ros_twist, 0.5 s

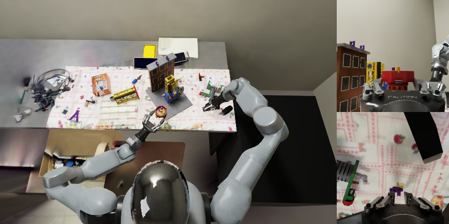R 575 -260 22, -2 51 -86, -100 -4 0, 21. L 498 13 155, 72 -65 23, -67 -74 -1, 65. Camera -1 -19 1221, 43 -1 -90, -2 -100 0

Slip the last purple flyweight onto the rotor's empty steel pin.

right_twist: {linear: {x: 0.001, y: 0.001, z: 0.000}, angular: {x: 0.00, y: 0.00, z: 0.00}}
right_gripper: {position: 0.022}
left_twist: {linear: {x: 0.000, y: 0.000, z: 0.000}, angular: {x: 0.00, y: 0.00, z: 0.00}}
left_gripper: {position: 0.023}
